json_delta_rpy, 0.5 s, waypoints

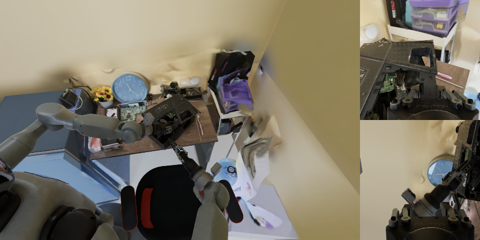R 397 -337 270, 62 78 -3, 12 -13 -98, 57. L 585 -304 139, 65 -53 -54, -63 -78 0, 32. Camera 42 -468 952, 58 14 -80, 24 -97 0

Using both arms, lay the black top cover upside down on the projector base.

{"right": {"position": {"x": -0.3, "y": 0.0, "z": -0.4}, "rotation": {"roll": -0.6, "pitch": -0.1, "yaw": -0.4}, "grip": 0.55}, "left": {"position": {"x": -32.0, "y": 36.0, "z": 47.7}, "rotation": {"roll": 0.2, "pitch": -1.9, "yaw": -11.4}, "grip": 0.00}}
